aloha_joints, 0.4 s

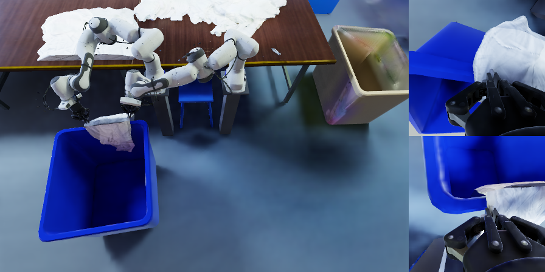R joints -45 -87 121 -55 102 123 67, -313 491 -19, -45 27 -85, 5 96 27, 10. L joints -126 -84 -113 -106 -66 125 -59, -336 795 -37, -33 -24 -91, 43 -90 8, 10. Camera -1212 12 1350, 46 -4 -88, -4 -100 2
[-2.199, -1.470, -1.973, -1.851, -1.153, 2.182, -1.031, 0.11, -0.785, -1.520, 2.119, -0.952, 1.779, 2.153, 1.172, 0.11]

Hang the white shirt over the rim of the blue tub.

[-2.193, -1.442, -1.966, -1.861, -1.136, 2.185, -1.030, 0.68, -0.767, -1.512, 2.107, -0.970, 1.744, 2.148, 1.158, 0.69]
